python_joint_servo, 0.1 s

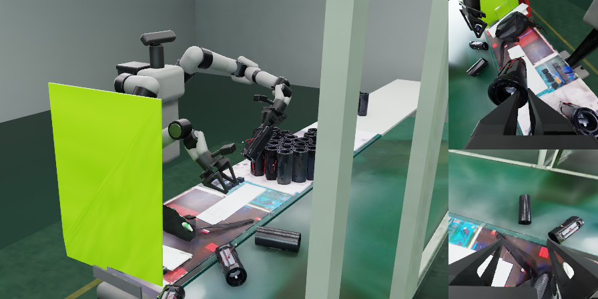R joints -3 34 14 -130 34 76 -10, 527 -271 187, 70 18 -69, 25 -97 0, 82. L joints -45 62 -39 -105 23 -14 -79, 430 119 258, -17 -69 -71, -86 45 -23, 15. Camera 1313 -1445 828, -53 77 -34, 82 57 0
right.servo_j([-0.045, 0.599, 0.250, -2.264, 0.601, 1.329, -0.169])
right.gripper.move(0.082)
left.servo_j([-0.780, 1.089, -0.680, -1.829, 0.403, -0.244, -1.378])
left.gripper.move(0.015)

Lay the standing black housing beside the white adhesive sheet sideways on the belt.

right.servo_j([-0.044, 0.602, 0.251, -2.264, 0.602, 1.328, -0.171])
right.gripper.move(0.083)
left.servo_j([-0.781, 1.089, -0.677, -1.828, 0.410, -0.250, -1.383])
left.gripper.move(0.000)
